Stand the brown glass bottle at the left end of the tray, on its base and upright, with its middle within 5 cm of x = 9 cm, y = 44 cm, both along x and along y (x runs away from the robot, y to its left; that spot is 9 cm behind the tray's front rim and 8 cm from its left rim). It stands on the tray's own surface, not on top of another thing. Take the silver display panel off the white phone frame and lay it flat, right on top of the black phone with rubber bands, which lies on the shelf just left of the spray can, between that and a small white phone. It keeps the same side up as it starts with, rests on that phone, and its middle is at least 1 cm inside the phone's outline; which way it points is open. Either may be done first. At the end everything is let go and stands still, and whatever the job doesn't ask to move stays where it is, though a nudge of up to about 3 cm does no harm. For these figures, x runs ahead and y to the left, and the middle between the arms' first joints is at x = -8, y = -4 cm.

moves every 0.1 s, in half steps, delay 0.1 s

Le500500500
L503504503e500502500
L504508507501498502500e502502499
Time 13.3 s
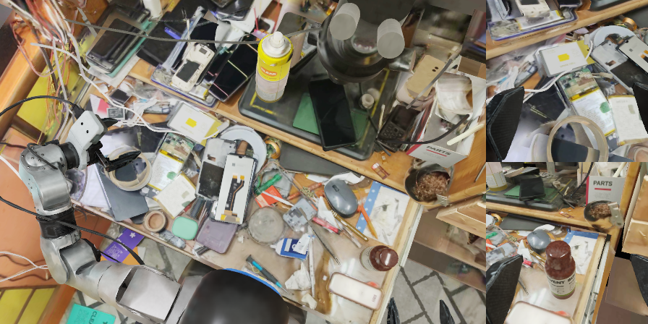C576 R576691235504526596600504495083e535699183 L440696312569556547560493421082e421685250

L507512510503496503500e502504499
L512516513503496503500e504506499
L517518514506498505500e504508499
L518522518506496507500e504508499
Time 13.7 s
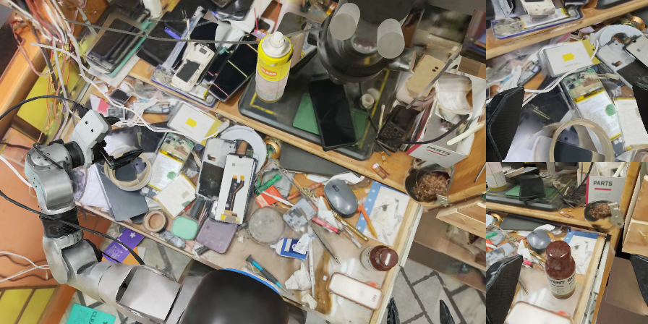C576 R576691235504526596600504495083e535699183 L441698314566557550563495422082e421686250

L523524520506496507500e504510499
L527526521506496507500e506510500
L530528523508494506500e506512498
L533530521510494505500e508514498
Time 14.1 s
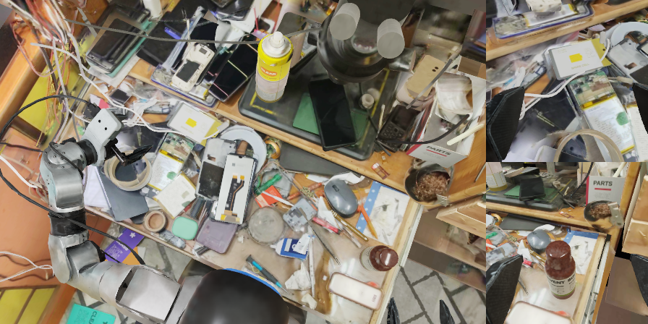C576 R576691235504526596600504495083e535699183 L443703318561558554566500425082e422687250

L538530522510494505500e508514498
L542530521510494505500e508514498
L546528520511492503500e510514499
L551528516511492503500e512516497
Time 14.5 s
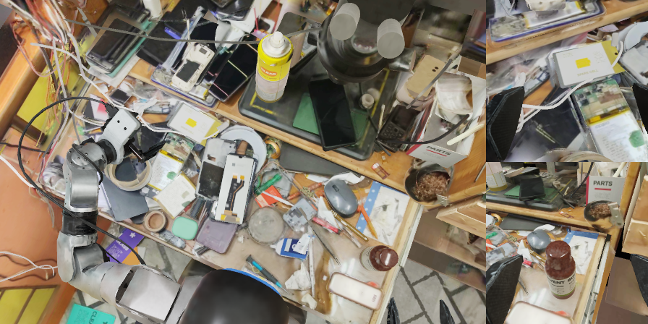C576 R576691235504526596600504495083e535699183 L449709322556557560570506429082e423690249

L554526513513492500500e512518497
L557524510513492500500e512516497
L561522507512490499500e513518496
L561520503512490497500e514518498
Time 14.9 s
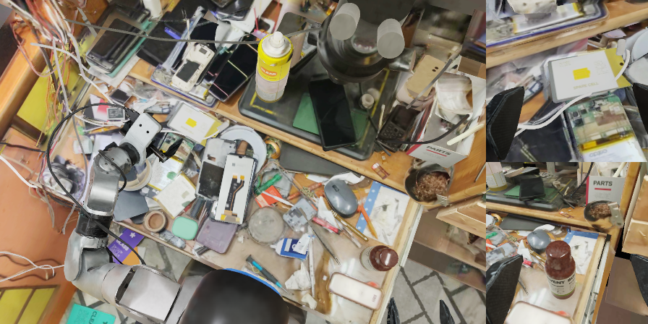C576 R576691235504526596600504495083e535699183 L456714324551555566574511434082e425692249

L562518498511488495500e514518498
L565516493510488493500e513516496
L566512489508488493500e516518497
L566510483508488491500e516518497
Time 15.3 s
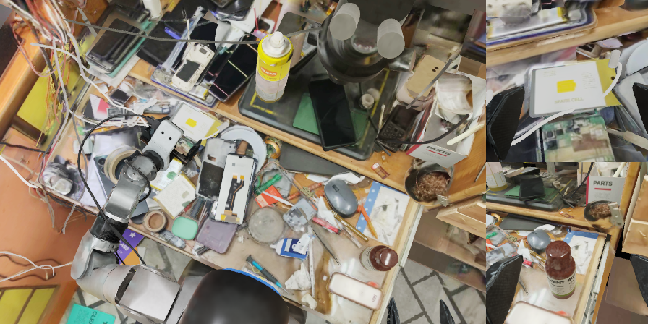C576 R576691235504526596600504495083e535699183 L466719324545550574580514442082e428696248

L562510477506486492500e517518495
L560510472503486491500e517516495
L559506468501486489500e517516495
L558504462501486489500e517516495
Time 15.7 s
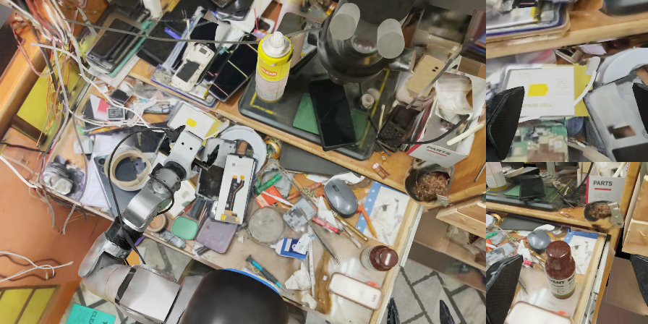C576 R576691235504526596600504495083e535699183 L475722321538547580586513451082e430698247

L555502459499486490500e517516495
L549502454497486490500e517516493
L546500453497486490500e517514495
L542500450495486489500e517514493
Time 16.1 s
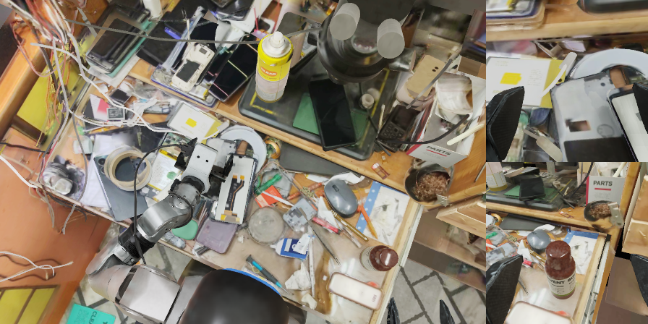C576 R576691235504526596600504495083e535699183 L482723314532546583591509460082e433701246

L538500447493486490500e517514495
L534498446491486492500e517512495
L532498447491488492500e517512495
L528498446489490493500e517512493
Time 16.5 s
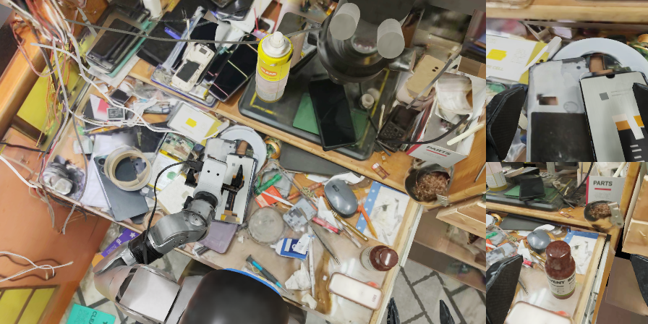C576 R576691235504526596600504495083e535699183 L486724307524549584595505470082e436703245

L524498447490490495500e515510494
L522498448490492495500e515510494
L521498450490494495500e513508494
L517498453490494495500e513508494
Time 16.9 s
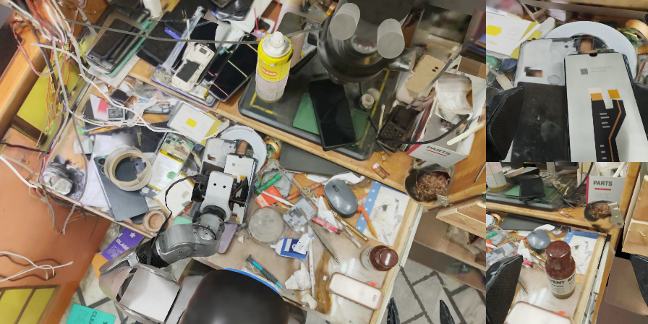C576 R576691235504526596600504495083e535699183 L489724299518553583597503477082e438704244

L514498456491496497500e512508497
L513496461491496497500e512506497
L513496465493498496500e512506497
L514494471493498496500e512506497
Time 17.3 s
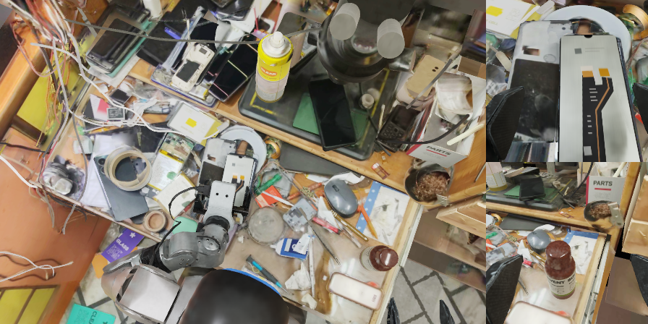C576 R576691235504526596600504495083e535699183 L489724294515557581598502481082e439705244

L512496476494500495500e510504497
L513496481e508504498
L511498486e504502499
L509496489
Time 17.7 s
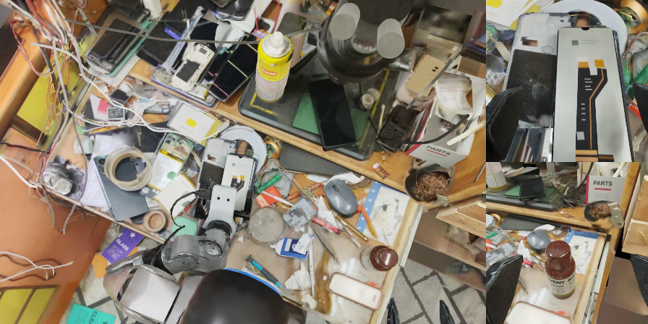C576 R576691235504526596600504495083e535699183 L490724291513559580598502483082e440706244

L510496491
L510496491
L510496491
L510496491
L510496491
L510498491
L510498491
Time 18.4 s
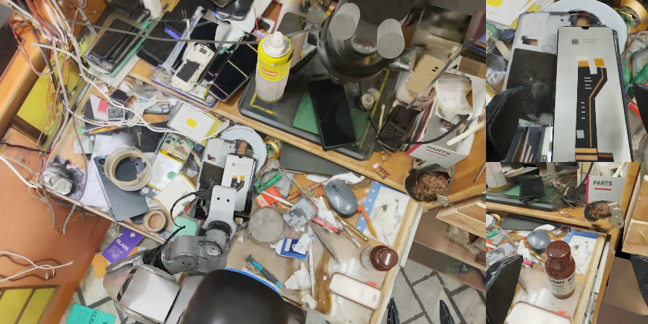C576 R576691235504526596600504495083e535699183 L489724290513559580598502483082e440706244

L507498494
L507498496
L505498496
L505498494
L505498496
L505498496
L505498496
L505498496
L505498496
L505498496
L503498497
L503498497
L503498497
L503500497
L503498497
L503498497
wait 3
L504506499
L504512501
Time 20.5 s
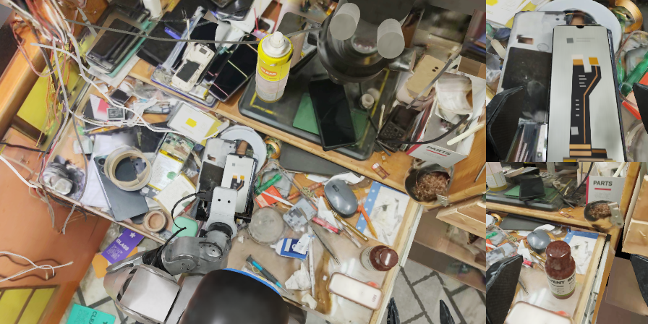C576 R576691235504526596600504495083e535699183 L491724289515559579598500482082e440706243

L505514503499500498500
L503516503
L503518503e505506482
L501516504e506506479
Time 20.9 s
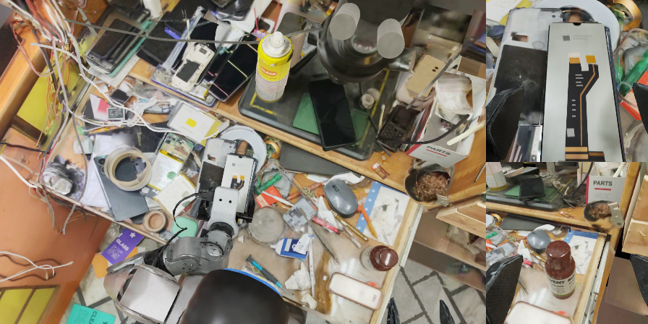C576 R576691235504526596600504495083e535699183 L492725290516559579598498481082e440706243

L498514507
L497514509
L497516505
L497516505
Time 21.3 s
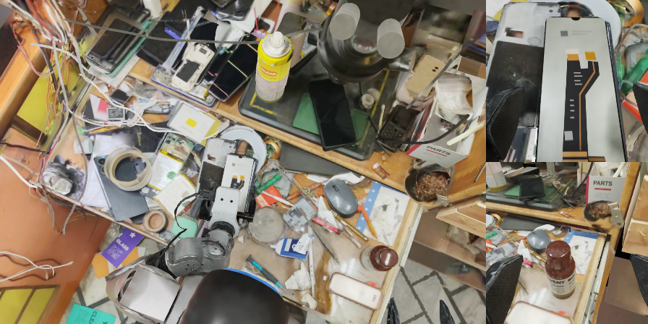C576 R576691235504526596600504495083e535699183 L492728290516559579598499481082e441707241

L499514502
L498514501
L499514498
L499514498
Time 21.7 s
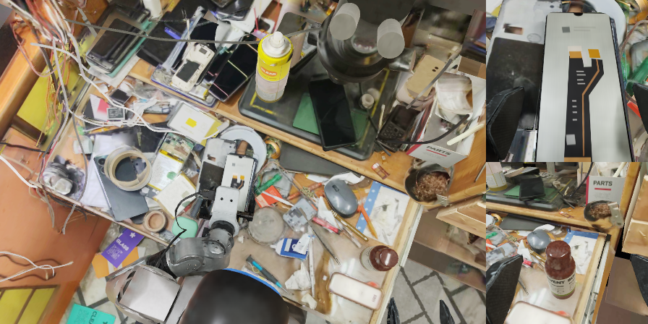C576 R576691235504526596600504495083e535699183 L492730291516559579598499481082e441707240

L498514501
L498514501
L498512501
L499510498
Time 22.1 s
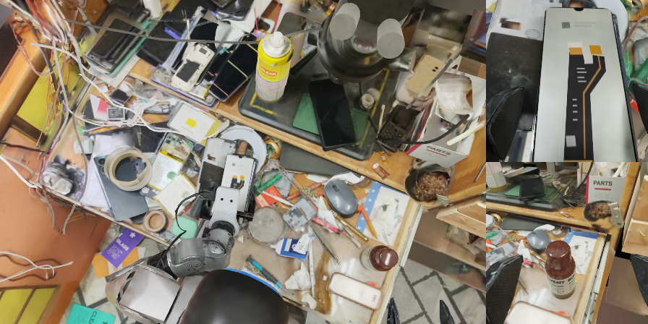C576 R576691235504526596600504495083e535699183 L492731291516559579598498482082e441707240

L500500500500500500500
hold
hold
hold
L500500500500500500465
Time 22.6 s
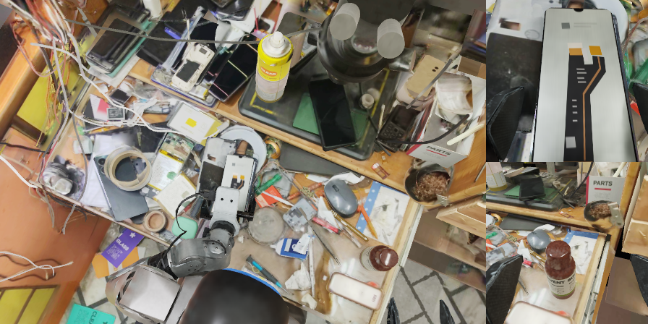C576 R576691235504526596600504495083e535699183 L492731291516558580598498482082e441707240

L500500500500500500465
L496502501501498502476
L498502501501500502476
L498502501501500502476
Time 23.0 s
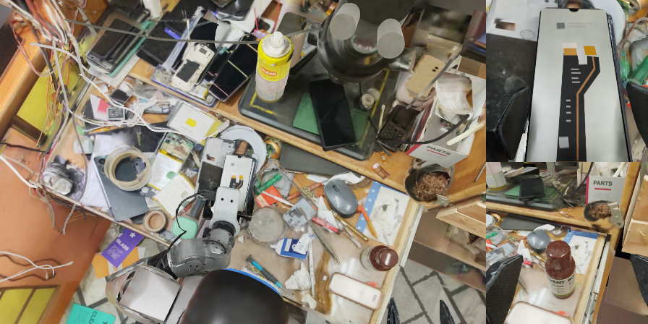C576 R576691235504526596600504495083e535699183 L493731291517559579598497481073e441707240

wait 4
L498502501500500500514
L498502501500498500506
L498502501500498500505
hold
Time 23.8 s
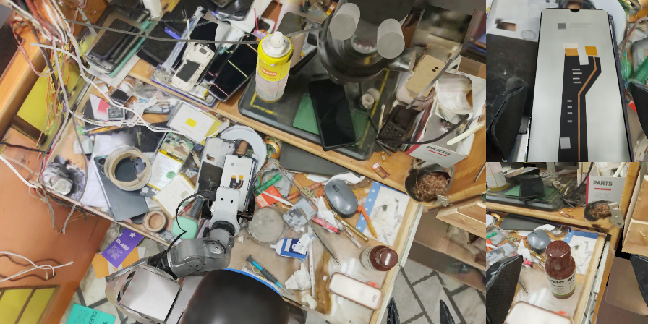C576 R576691235504526596600504495083e535699183 L492731291517558580598498481079e441707240

hold
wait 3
L501492498
L501484496499500502500
L497480497
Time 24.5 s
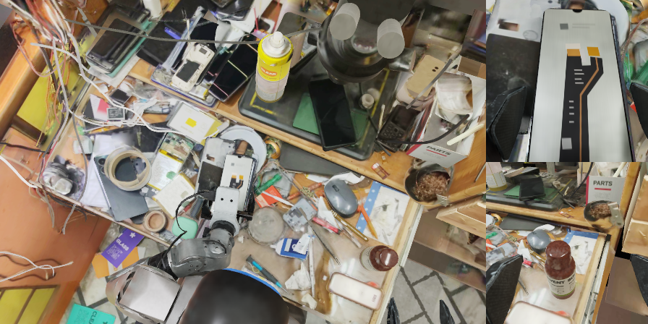C576 R576691235504526596600504495083e535699183 L492731291515559580598499482079e441707240

L494480500
L494486502
L498492501
L501494502
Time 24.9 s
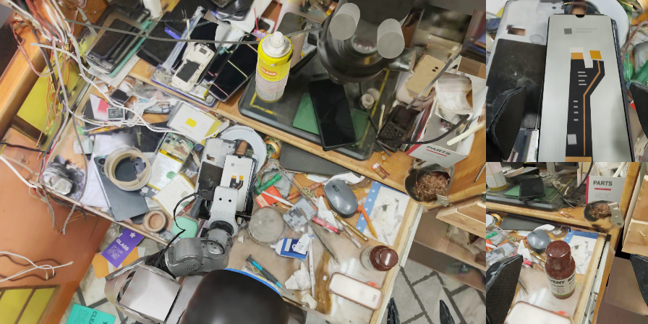C576 R576691235504526596600504495083e535699183 L491729291515559579598499482079e441706240

L500494500
L500494500
L501496502
L501496502
hold
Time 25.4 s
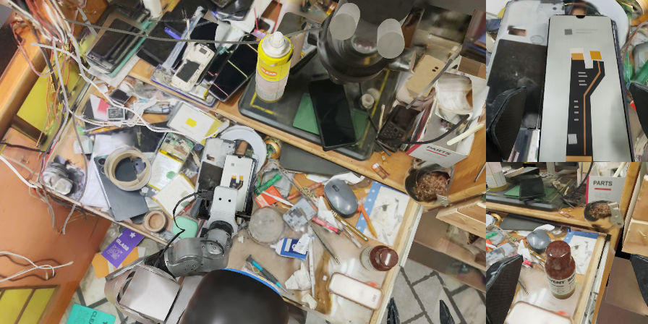C576 R576691235504526596600504495083e535699183 L491729291515559579598499482079e440706240

hold
hold
hold
L502496499
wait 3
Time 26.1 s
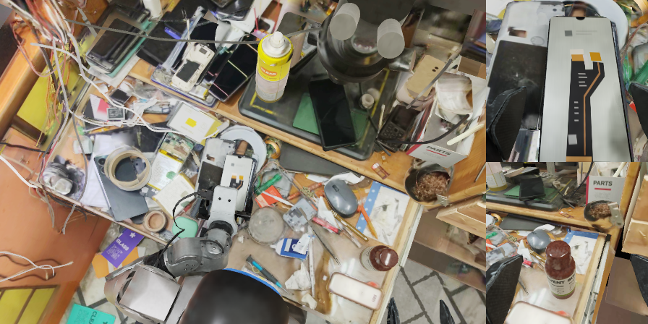C576 R576691235504526596600504495083e535699183 L491728291515559579598499482079e440706240

hold
L502504499
L502508499
L502512499
L500514500
L500514500
L500512500
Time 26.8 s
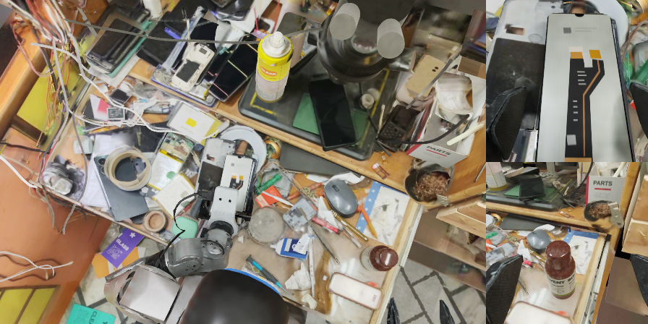C576 R576691235504526596600504495083e535699183 L491730291516559579598499482079e440706240

L500512500
L500514500
L498518499
L497520497
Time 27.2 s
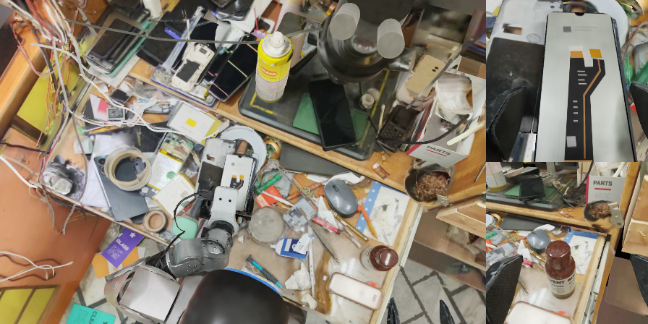C576 R576691235504526596600504495083e535699183 L492730292516557580598497482079e440706240

L500500500500500500500
L500500500
hold
hold
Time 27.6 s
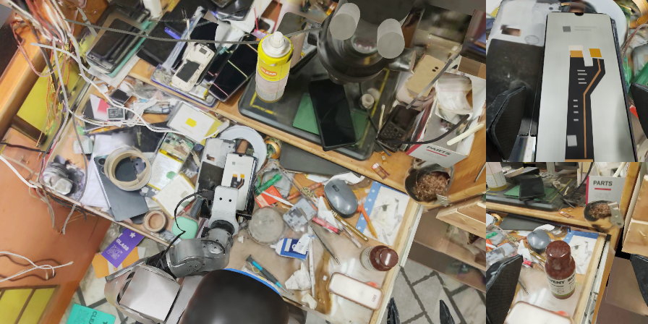C576 R576691235504526596600504495083e535699183 L492730292517557580598497482079e441706239

hold
L500502500500500500469
L500502500500500500469
L498502501500500500482
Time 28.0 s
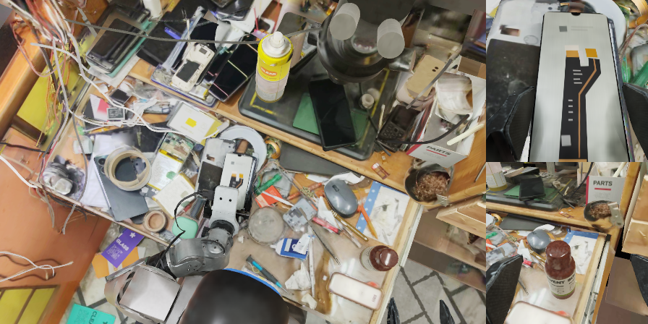C576 R576691235504526596600504495083e535699183 L492730292517557580598496482066e441706240

L498502501500498500483
L498502501500498500482
hold
hold
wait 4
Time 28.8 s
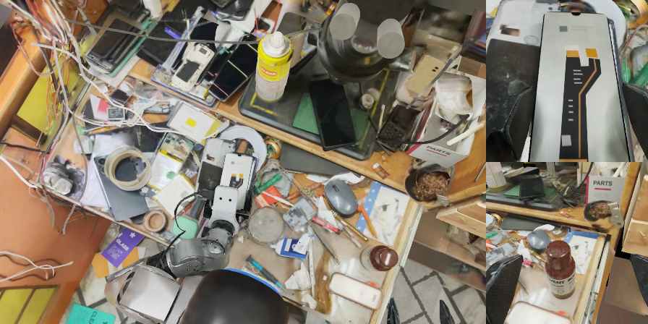C576 R576691235504526596600504495083e535699183 L492730292517557580598496482066e441707239

hold
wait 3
L498484501502504501490
L499464502507508502490
L498430513513516502490
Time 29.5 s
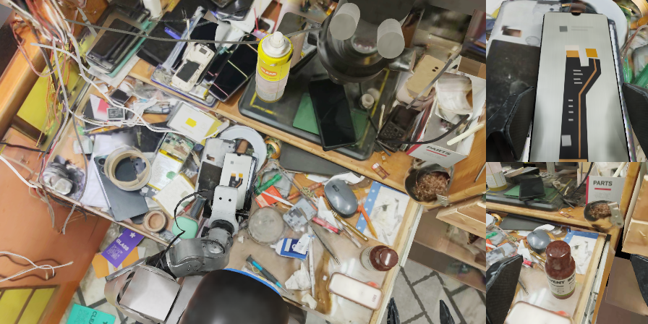C576 R576691235504526596600504495083e535699183 L491730292517557581598498481066e440706240

L499404525518522499490
L491418547517526495490
L482442560512530492490
L479458569508528493490
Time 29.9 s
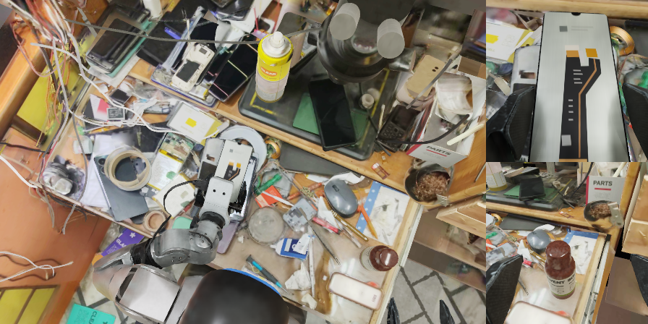C576 R576691235504526596600504495083e535699183 L489718297526550582595502468066e434701246

L477462576508526491490
L475464578507526489490
L471462584509524489490
L476462587510520491490
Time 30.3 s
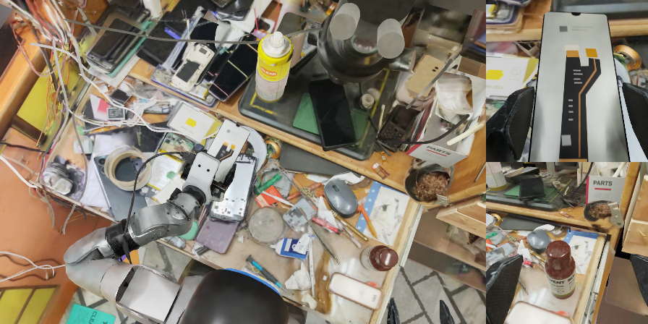C576 R576691235504526596600504495083e535699183 L485715308542548577587501451066e425691252

L477462592508516493490
L480462594508514493490
L483470568507508496490
L489474568505500496490
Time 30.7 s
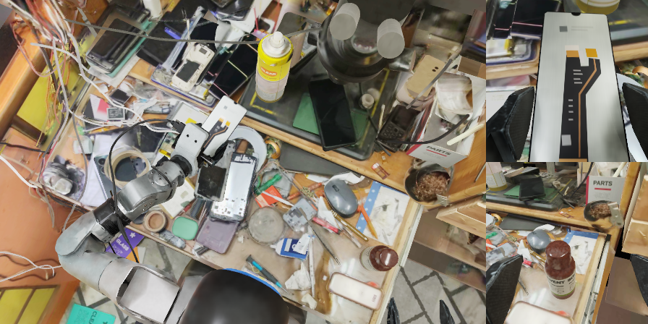C576 R576691235504526596600504495083e535699183 L482712321552546572581499442066e424686257

L496470578506496498490
L499470594504492501490
L494486564501494502490
L498490563497492503490
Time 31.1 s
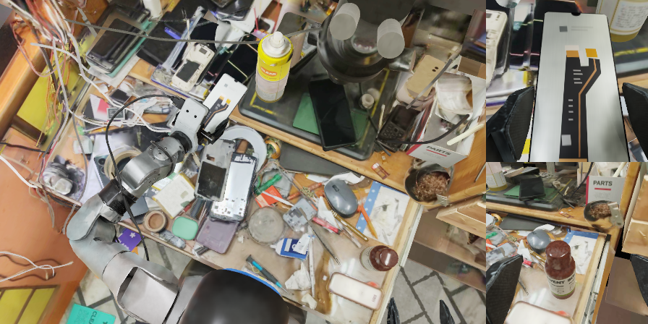C576 R576691235504526596600504495083e535699183 L482710333552545573582499442066e429685265

L508482571495492504490
L516476583495492504490
L503488560495492506490
L502492549493494506490
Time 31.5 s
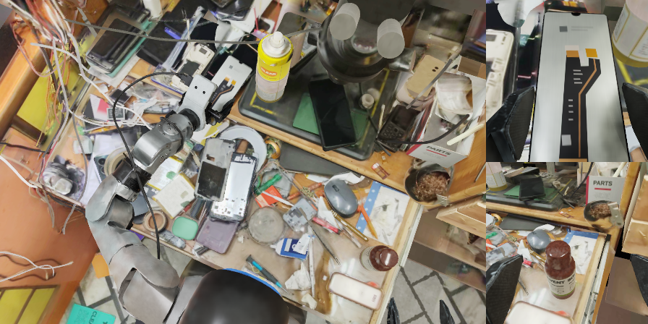C576 R576691235504526596600504495083e535699183 L485709344549549572583499444066e437684273

L510482547497496503490
L515474550498496501490
L506480542499496502490
L506478536498496501490
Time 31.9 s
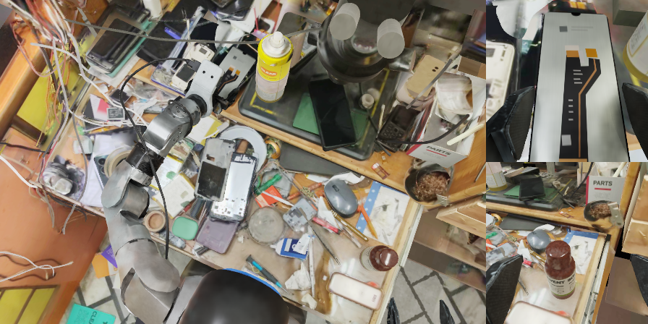C576 R576691235504526596600504495083e535699183 L488710350546554570584499445066e443682279

L504476526
L504476522
L507472523503498497490
L512466526503498497490
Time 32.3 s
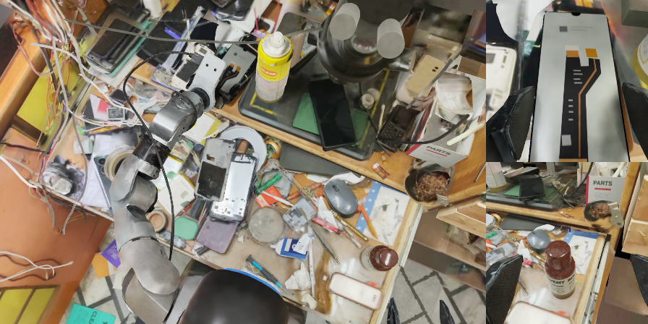C576 R576691235504526596600504495083e535699183 L488711353544558569585500447066e448680281

L510468528502498499490
L510470526
L506474519
L504474513505498496490
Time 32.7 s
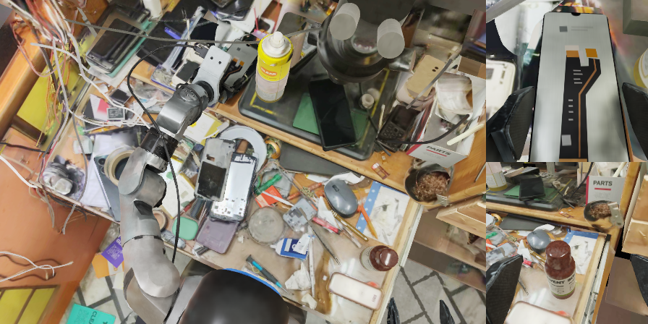C576 R576691235504526596600504495083e535699183 L490711356542560568585500447066e452678284

L506468513507500494490
L506466513507500494490
L506466513507500494490
L508464512508500493490
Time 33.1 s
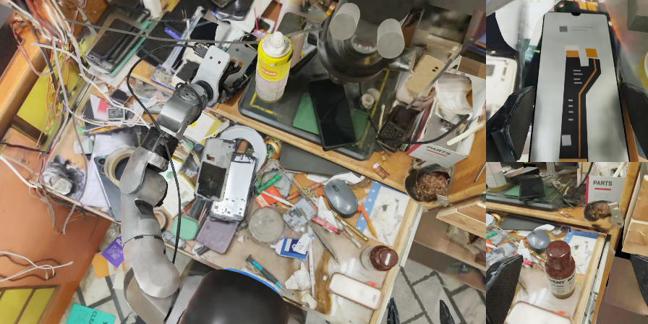C576 R576691235504526596600504495083e535699183 L489711356542561567585500447066e452677284

L508464512508500493490
L510464512508500493490
L510464512507500494490
L509466510507500494490
L507466510507500494490
L507466510507500494490
L507466510507500494490
L507466510507500494490
L507466510507500494490
L507466510507500494490
L507472508507500494490
L506480507505500496490
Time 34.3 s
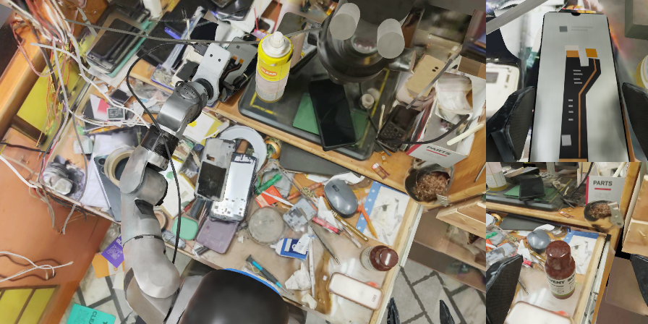C576 R576691235504526596600504495083e535699183 L490709357543559568585500447066e453677284

L504488505
L501490504
L501492504
L501492504
L501492504
L501494504
L501494504
L501494504
L501494502
L501494502
L501494502
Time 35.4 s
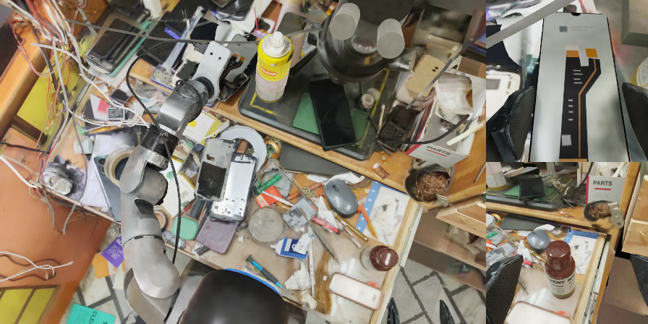C576 R576691235504526596600504495083e535699183 L490708357543558569585500447066e453677284

L501496502
L501502502
L501508502
L501510502
L498516501
L498520501
L498520501
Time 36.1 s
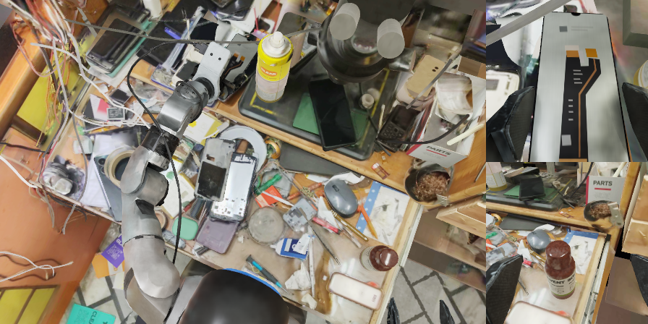C576 R576691235504526596600504495083e535699183 L490709358543557570585499447066e453677284

L500518500
L499518498
L499518498
L498516499
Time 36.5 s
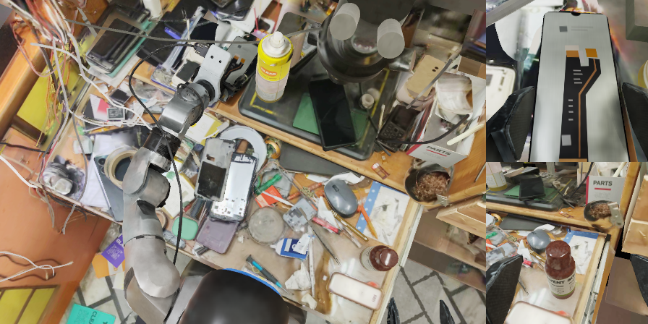C576 R576691235504526596600504495083e535699183 L491711358543557570585499448066e454678284

L498516501
L498516501
L500516500
L498518499
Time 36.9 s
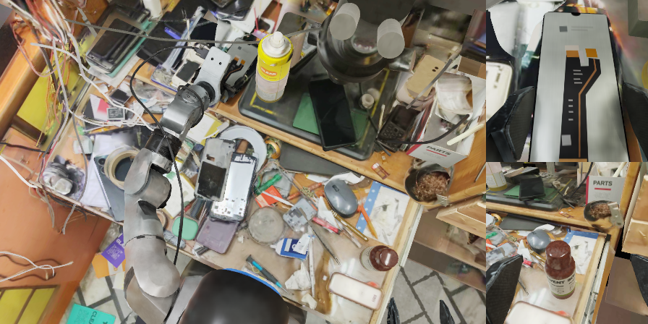C576 R576691235504526596600504495083e535699183 L491713358544557570585499447066e454679283

L497518497
L497520497
L497520497
L497522497
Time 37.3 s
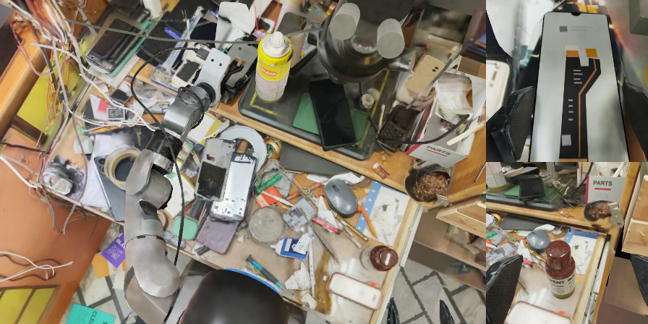C576 R576691235504526596600504495083e535699183 L491714358544556570585499447066e454680283

L495522497
L495526497
L500500500500500500490
L500500500
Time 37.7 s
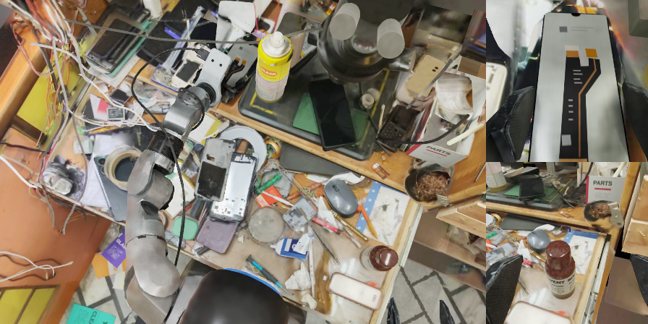C576 R576691235504526596600504495083e535699183 L491715359545555571585499447066e455680283

hold
hold
hold
L500502500500500500517
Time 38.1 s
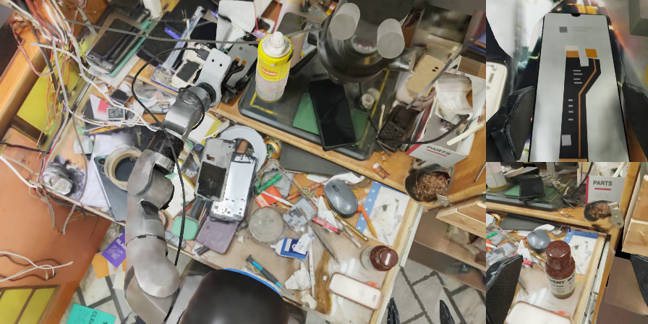C576 R576691235504526596600504495083e535699183 L491715359545555571585499447066e455680283

L500502500500500500517
L500502500500500500513
hold
hold
